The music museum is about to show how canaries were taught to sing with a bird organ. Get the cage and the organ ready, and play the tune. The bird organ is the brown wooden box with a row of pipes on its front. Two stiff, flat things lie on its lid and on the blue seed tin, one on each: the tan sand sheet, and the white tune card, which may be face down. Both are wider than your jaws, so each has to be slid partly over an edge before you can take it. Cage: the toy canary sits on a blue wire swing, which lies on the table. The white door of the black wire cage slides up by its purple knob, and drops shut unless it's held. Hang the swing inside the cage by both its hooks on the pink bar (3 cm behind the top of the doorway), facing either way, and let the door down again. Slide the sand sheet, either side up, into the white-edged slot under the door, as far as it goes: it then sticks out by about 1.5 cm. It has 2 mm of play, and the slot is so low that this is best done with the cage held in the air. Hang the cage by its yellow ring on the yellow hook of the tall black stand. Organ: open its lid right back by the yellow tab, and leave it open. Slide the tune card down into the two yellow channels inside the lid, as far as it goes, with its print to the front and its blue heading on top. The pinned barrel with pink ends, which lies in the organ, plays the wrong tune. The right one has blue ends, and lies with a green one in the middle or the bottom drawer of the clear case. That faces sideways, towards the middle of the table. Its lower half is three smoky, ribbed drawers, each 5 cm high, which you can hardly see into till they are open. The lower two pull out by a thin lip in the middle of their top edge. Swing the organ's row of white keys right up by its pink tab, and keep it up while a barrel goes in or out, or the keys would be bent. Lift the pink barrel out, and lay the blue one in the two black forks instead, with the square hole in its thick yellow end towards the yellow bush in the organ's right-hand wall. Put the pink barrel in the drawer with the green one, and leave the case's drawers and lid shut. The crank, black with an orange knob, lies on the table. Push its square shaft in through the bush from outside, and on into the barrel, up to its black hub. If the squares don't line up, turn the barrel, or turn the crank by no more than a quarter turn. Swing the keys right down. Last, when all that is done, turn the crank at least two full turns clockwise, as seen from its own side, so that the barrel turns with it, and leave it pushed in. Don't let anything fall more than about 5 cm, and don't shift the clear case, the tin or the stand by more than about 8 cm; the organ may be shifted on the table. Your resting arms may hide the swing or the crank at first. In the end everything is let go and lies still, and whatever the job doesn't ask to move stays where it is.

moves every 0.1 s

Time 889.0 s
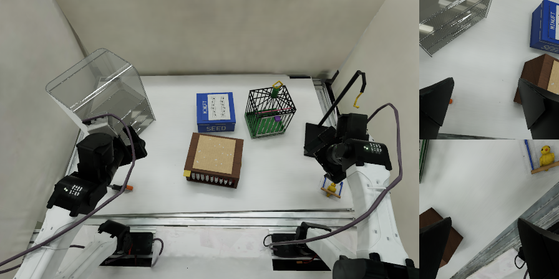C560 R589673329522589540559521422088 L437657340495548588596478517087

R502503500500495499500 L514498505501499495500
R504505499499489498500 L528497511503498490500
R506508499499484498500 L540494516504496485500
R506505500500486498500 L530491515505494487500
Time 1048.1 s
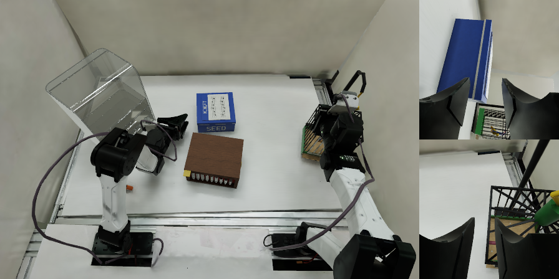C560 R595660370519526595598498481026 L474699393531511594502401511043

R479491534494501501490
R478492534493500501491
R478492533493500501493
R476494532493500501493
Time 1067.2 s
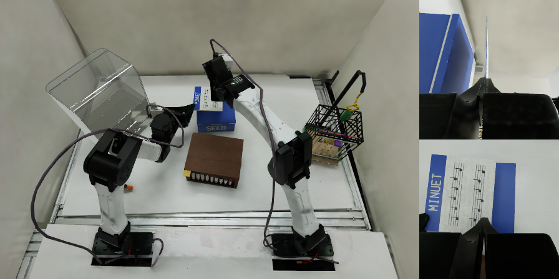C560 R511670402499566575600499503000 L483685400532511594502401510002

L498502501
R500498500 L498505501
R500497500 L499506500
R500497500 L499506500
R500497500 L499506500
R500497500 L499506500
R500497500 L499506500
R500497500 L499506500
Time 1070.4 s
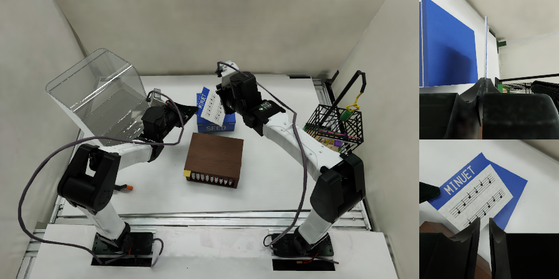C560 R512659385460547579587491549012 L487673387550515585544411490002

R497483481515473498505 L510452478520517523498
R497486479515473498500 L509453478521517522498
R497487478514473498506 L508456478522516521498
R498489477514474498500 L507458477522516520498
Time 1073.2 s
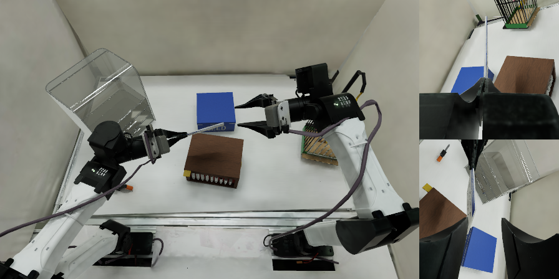C560 R518625341402520496483431570044 L483640337594505534527549417002

R499511501492498501500 L502499484509508504498
R499507501494498501500 L501497486508506503498
L500496486508505503498
R500498498 L500494486508505502498
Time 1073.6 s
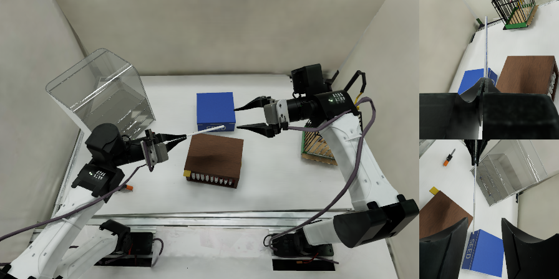C560 R518628341402519493482435574044 L483639335595504531524556421002

L500494486507505502498
R500498501 L500495487506505502498
L501498490504504502498
L501499492503503501498
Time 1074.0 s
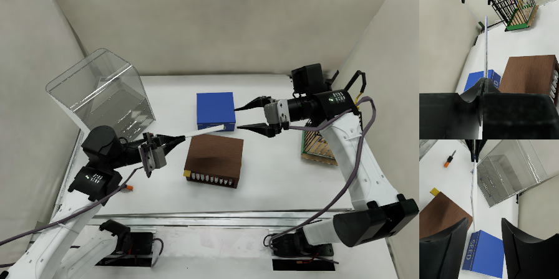C560 R518627341402518492482435574044 L482638333595504530522561424002

L501499493502503501498
L502500494501503501498
L502500494501503501498
L502500494501503501498
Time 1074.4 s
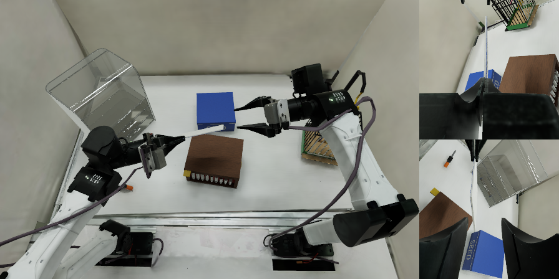C560 R518627341402518492482435574044 L482638333595504530521561424002

L502500494
L501499495
L501499497
hold
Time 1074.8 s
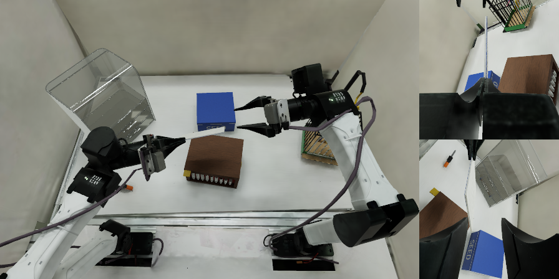C560 R518627341402518492482435574044 L483638331596504528519562424002

hold
hold
hold
R497507493499501499500
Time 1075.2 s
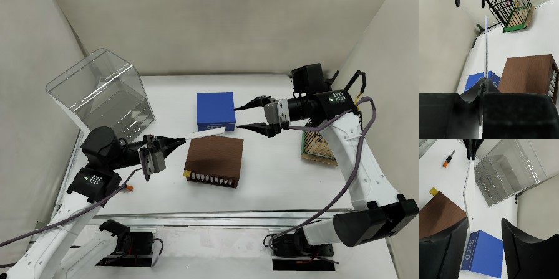C560 R518627342402518493482435573044 L483638331596504527519562424002

R493514485498501498500
R492519479497501498500
R492520475496501498500
R495511484
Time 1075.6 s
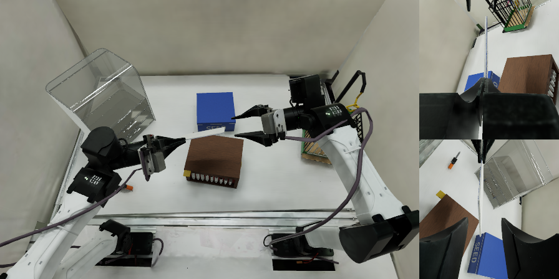C560 R516631336402518492482436575044 L483638331596504527519562424002

R497508494498502499500
R491506501498503499500
R484508501498503499500
R478510498498503499500
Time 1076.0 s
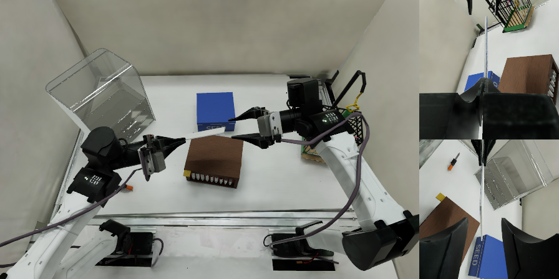C560 R513632336402518492482436575044 L483638331596504527519562424002

R478507497499503499500
R485504498499503499500
R488504499499503499500
R490507498498503499500
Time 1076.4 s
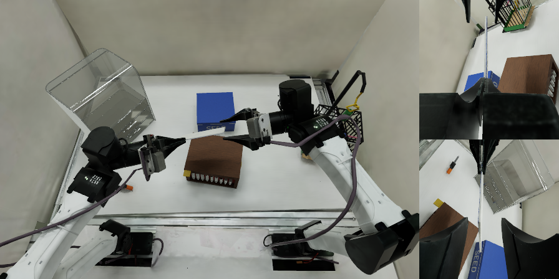C560 R508632335402518492483436575044 L483638331596504527519562424002

R490509497498502499500
R490510496498502499500
R493507497499502499500
R496508496
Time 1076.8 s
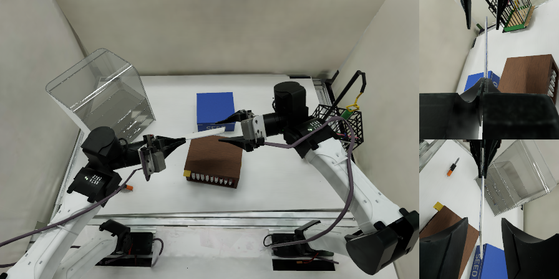C560 R505633335402517492482436575044 L483638331596504527519562424002

R499508495498501498500
R500508495498501498500
R500508495498501498500
R500508495498501498460
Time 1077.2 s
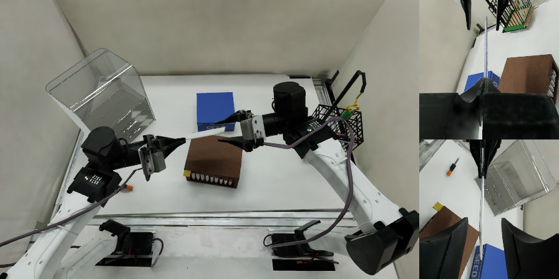C560 R505633335402517492482436575038 L483638331596504527519562424002

R500508495498501498460
R500508495498501498469
R500506496
R500505497
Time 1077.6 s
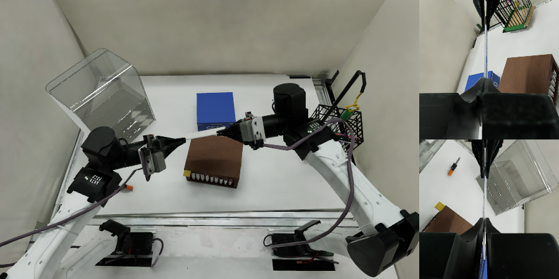C560 R505634334402518492483437575002 L483638331596504527519562424002

R500505498
R499505499
R499504499 L499498501
R499501500 L499498501
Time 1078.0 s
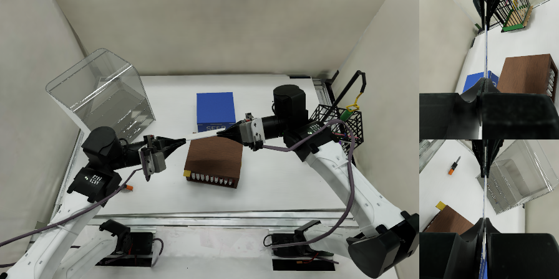C560 R505634334402519493483437576002 L483638331596505527518562423002

R499498501500499500499 L499497501
R500498501 L499497501
R499497501 L499497501
R500498501 L500497501
R499498501 L500497501
R499498501 L500497500
R500497501 L500497501
R500498501 L500497500
R499498501 L500497500
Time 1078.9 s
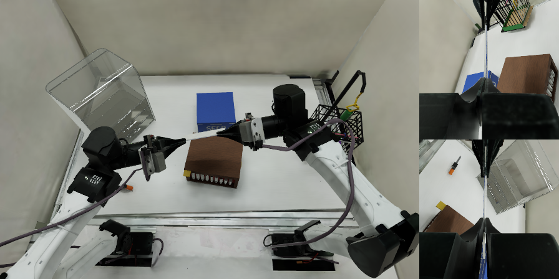C560 R505634334402519493482437576002 L483638331596505527518561423002

R500498500 L500497500
R500498500 L500497500
L500497500
L500497500
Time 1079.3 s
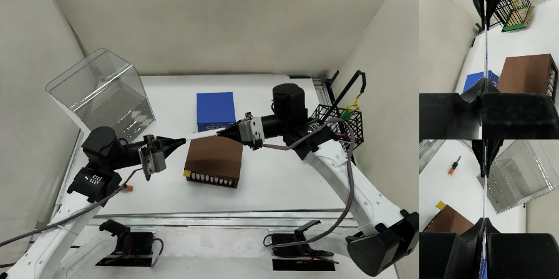C560 R505634334402519493482437576002 L483638331596505527519561423002

L500498500
R500500499 L500498499500500499540
R500501498500500500499 L500499499500500500540
R500501498 L501501496499502500536
L502507493496503501505
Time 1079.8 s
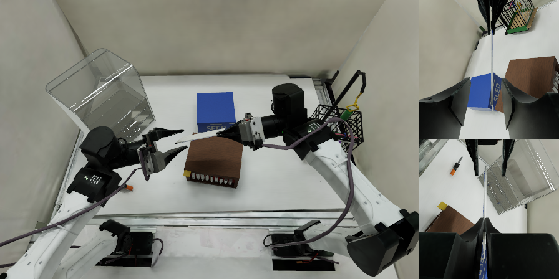C560 R505635333402519492481438576002 L483636331596502527520564425042

R500498500500501501499 L487511489495504502500
R499495501500502502499 L473513484494504503500
R499495501 L474514485494504503500
R503493516494505506499 L471520486494499505500
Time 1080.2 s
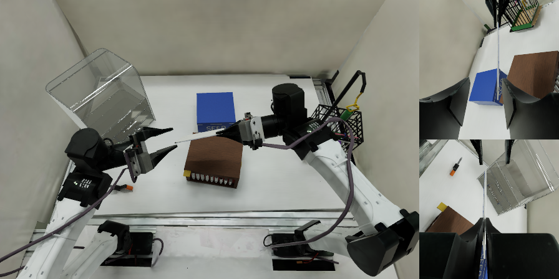C560 R504634334402518492482439577003 L475633330595501530522566428043

R508491530488508508499 L472527488495497506500
R508493529489508508499 L477528491494497506500
R510493535487510508499 L484539498496491509495
R510493535485511509499 L496549498497490512495
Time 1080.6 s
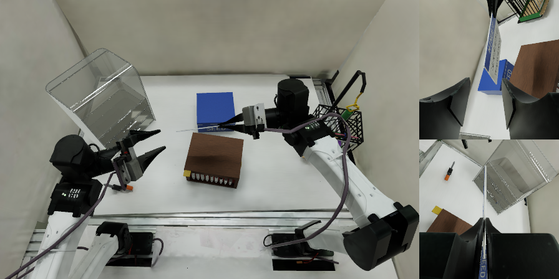C560 R506633341401511496491447584003 L469633329593502537525571434041

R513491542484514510499 L499562500498485516491
R515491548482517510499 L497571503498480519494
R515486549483518511499 L494573506501476520491
R515479549484518512499 L491571507503473520494
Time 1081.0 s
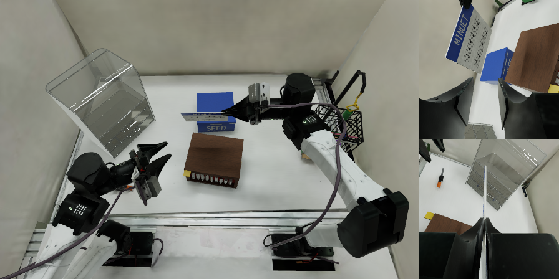C560 R509632352400504506504462592003 L472644326588508547524578443031

R516479549484519513499 L489571508505471520491
R517480550484519513499 L487568509506470521494
R517478550484519513499 L487563509507471520491
R517476551485519513499 L486558509508471519495
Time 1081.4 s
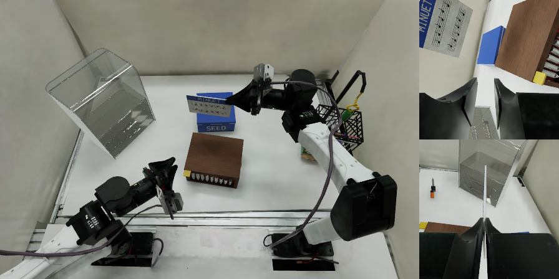C560 R513632365402498519519482597003 L475660323577517562521585451021

R518474551485520514499 L488553507509472517492
R518475551485520514499 L490551505510474516495
R518479549487519512499 L493552503509475515491
R517482547488517510499 L493551501508475514494
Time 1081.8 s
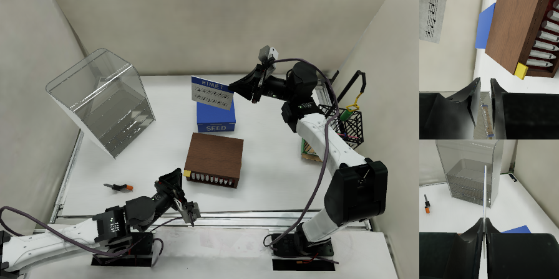C560 R515630377405495531531500595003 L478675321563521574515591461012

R514483535493514508499 L493548499509476513494
R512484523497511506499 L492544498509478512500
R511486514500509504499 L488533499507482507500
R510485511502508503499 L486527500506486507494
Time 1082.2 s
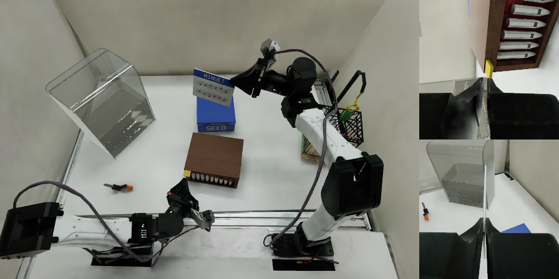C560 R516630381407494536535507593003 L480688320548524584506595469004

R510485511502508503499 L486520499505490506494
R510485511502508503499 L488525497503494510500
R509486510502507503499 L488527496502496513500
R506489506503505502499 L488524497502497512500
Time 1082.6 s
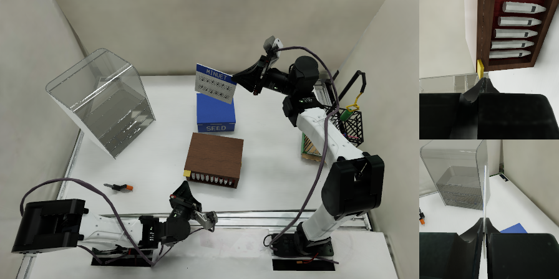C560 R518629384409493541540508591003 L481693319543524587503596472000

R503491502503502502499 L487521498502497512500
R501493500 L488519498501498511500
R500495498 L488517497501498511500
R500497498 L489517497501498511500
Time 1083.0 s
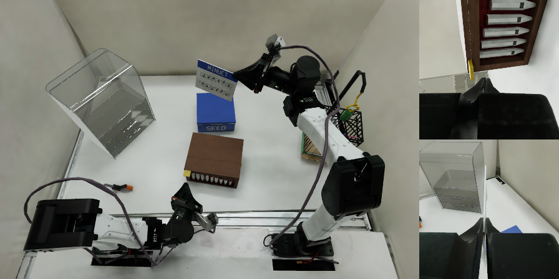C560 R519627385410491542542507591003 L480696319541525588499596473000

R500499498 L489518497501498512500
R500500498 L489514498501498510500
R500501498 L490509499501498508500
R499501498 L491505499502499506500
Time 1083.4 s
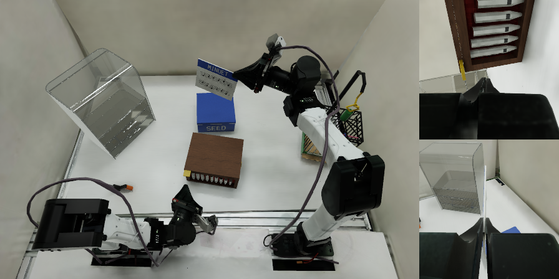C560 R519626385410490542542506591003 L480699318540527588495596473000

R499501498 L491505500502499506500
R499501498 L490505500502499506500
R499501498 L489506500501499508500
R499501498 L489506499501499508500
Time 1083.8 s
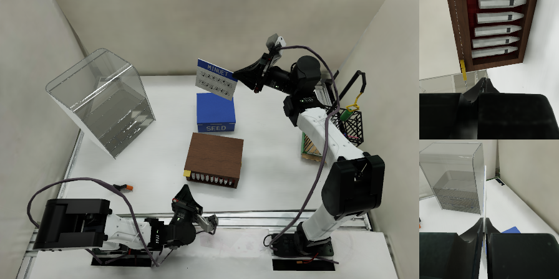C560 R519626385410490542541506591003 L480699318540526588495596473000

R499501498 L490506499501499508500
L492505500501499506500
L493504500500500504500
L495504500
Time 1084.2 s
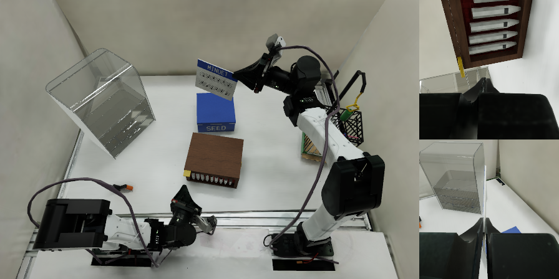C560 R519626385409491541541506591003 L478699318538527588491596474000

L496503500
hold
hold
hold
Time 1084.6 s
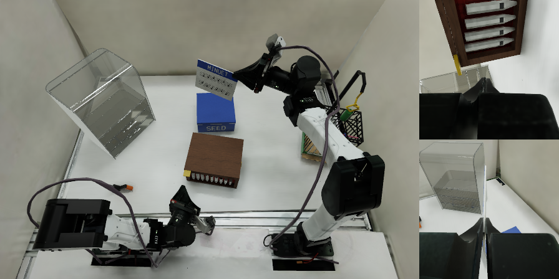C560 R519626385409491541541506591003 L477700318537528588489596474000

hold
hold
hold
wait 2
L506500510500502500500
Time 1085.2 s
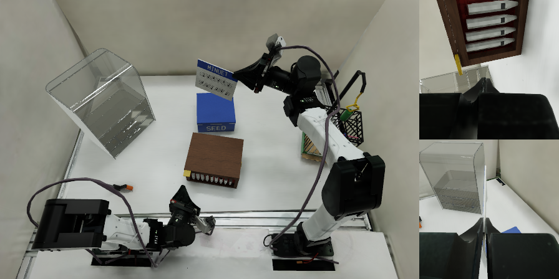C560 R519626384409491541541506591003 L478700318538528588489596474000

L511500521500503501500
L513500528500503502500
L514500530500504503500
L513492519500504502500
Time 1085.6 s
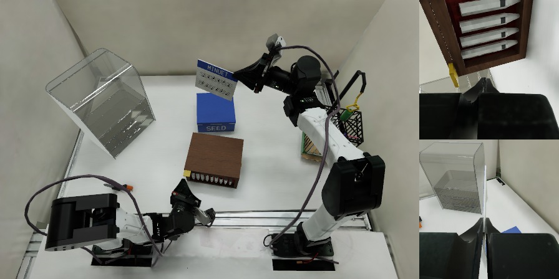C560 R519626384409491541541506591003 L477702325535531588484595473000

L510485511500503502500
L511478504
L510473503
L508472504
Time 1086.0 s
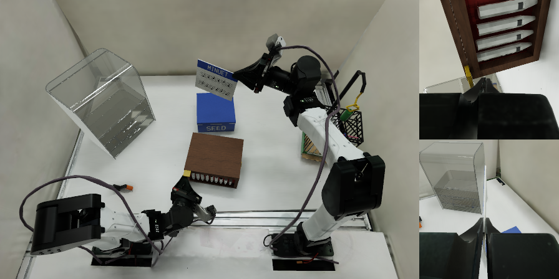C560 R519626384409491541541506591003 L479696327538530588484595474000

L506473504498500502500
L506468506497500499500
L507461509497499495500
L508455513496497489500
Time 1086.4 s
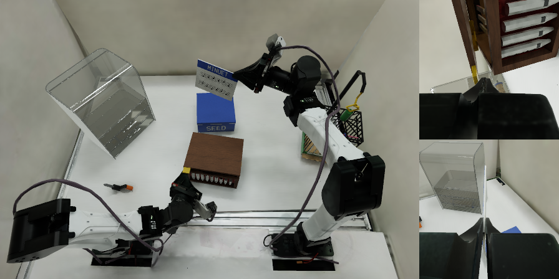C560 R519626384409491541541506591003 L479687328538532587485595472000

L509454515495496485500
L510455518493495481500
L511455520492495477500
L512458523490495475500
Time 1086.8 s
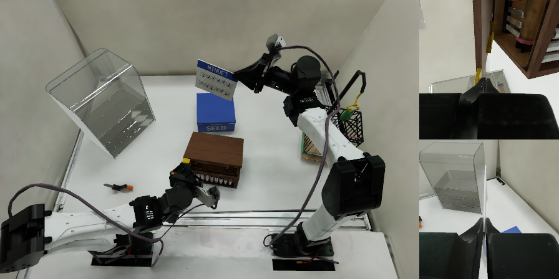C560 R519627384409491541541506591003 L481675333538531587500594467000

L514460526490495473500
L514461528490494472500
L515462530490494471500
L516466533490494471500
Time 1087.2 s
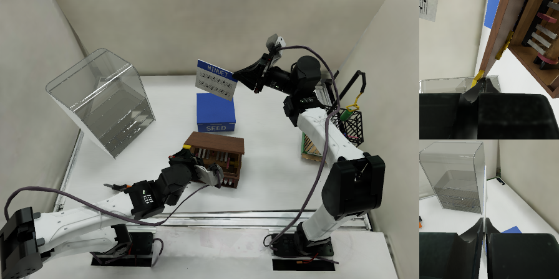C560 R519627384409491541541506591003 L483665341538530588524588459000

L517469536490495471500
L518472537490495471500
L518473538490495470500
L518476540490495470500
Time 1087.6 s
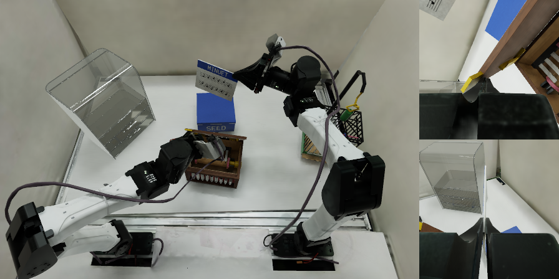C560 R519627384409491541541506591003 L485659352537530588546576454000

L518478541490495470500
L517480542491495471500
L517483542491495471500
L516484540493495471500
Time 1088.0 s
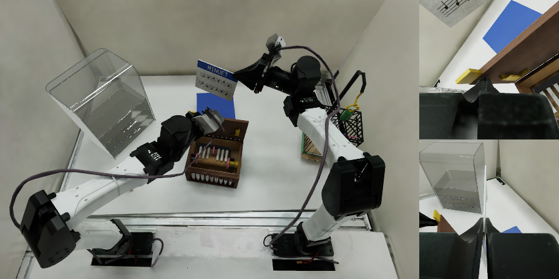C560 R519627384409491541541506591003 L488656365537530588566559452000

L516484540494496472500
L515485539495496473500
L515484541496496474500
L512481532500496479500
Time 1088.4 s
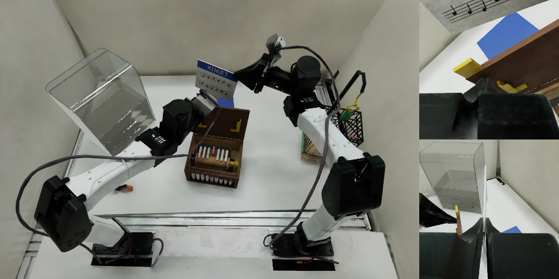C560 R519627384409491541541506591003 L489657375536532588578541453000

L509480522502496484500
L506476497505496483500
L505471480506494480500
L503470468507493477500
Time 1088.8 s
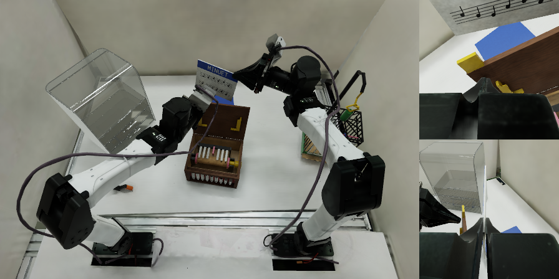C560 R519627384409491541541506591003 L489657374535529589584533456000

L504472459508492476500
L505474458509492476500
L504480466508492478500
L505486466507491480500
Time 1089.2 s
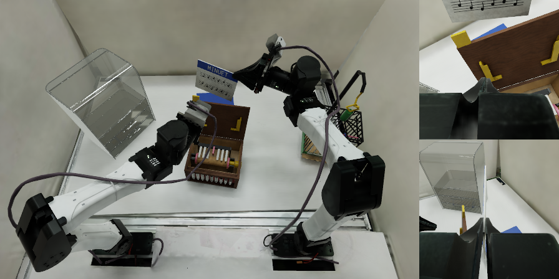C560 R519627384409491541541506591003 L491653360536519592589521461000

L505489466507491481500
L505491468507491482500
L505491466507491482500
L504490466507490481500
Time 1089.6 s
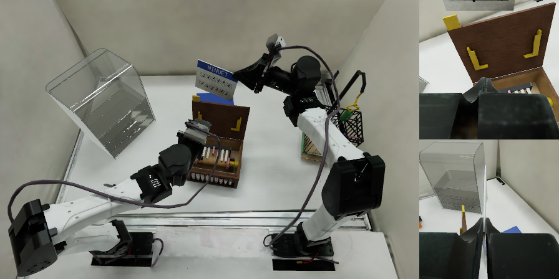C560 R519627384409491541541506591003 L494654348533511594593514465000

L504490467507491482500
L506491471505493484500
L505491479504495486500
L506491484503496488500
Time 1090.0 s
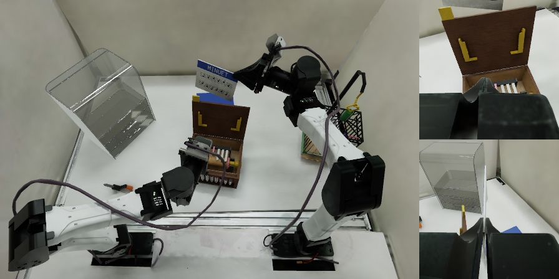C560 R519627384409491541541506591003 L496655338531505595595507468000

L506493486502498490500
L506494488502498492500
L506496490501499493500
L505498491501499494500
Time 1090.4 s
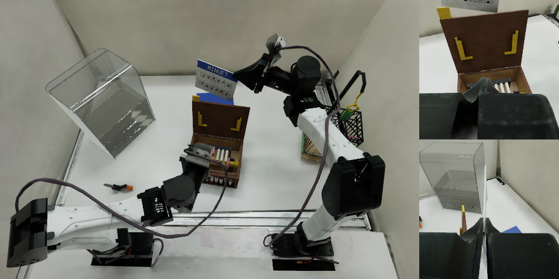C560 R519627384409491541541506591003 L498653334531502595595504469000

L506499492501500495500
L506500492500500495500
L507501491500500495500
L506501494500500496500
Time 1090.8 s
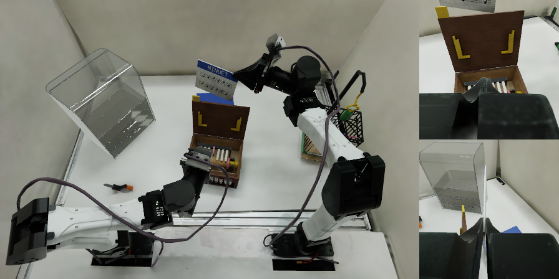C560 R519627384409491541541506591003 L499653331532500595595502468000

L505501496500500496500
L504502499500500497500
L504502499
L504502499
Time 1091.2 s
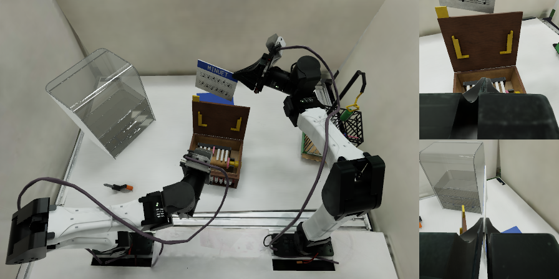C560 R519627384409491541541506591003 L499653331531499595595501469000

L504502499
L504502499
L503502499
hold
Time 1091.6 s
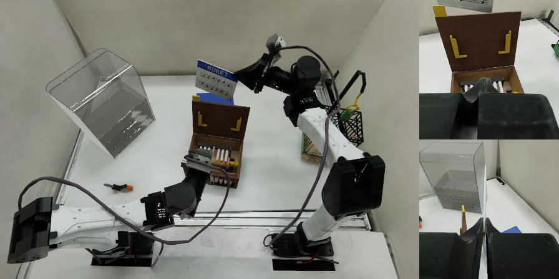C560 R519627384409491541541506591003 L500654331532499595595500468000

hold
hold
hold
hold
R510486482501494502499
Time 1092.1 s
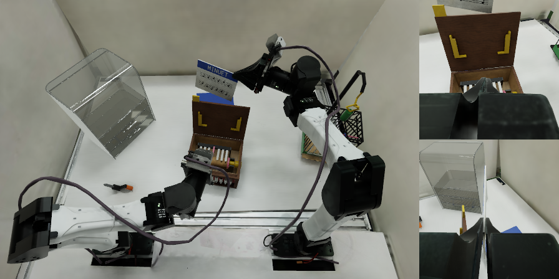C560 R519627384409491541541506591003 L500654331532499595595499468000

R519472463502487504499
R527466453502484503499
R530462450504483502499
R526467451504483500499
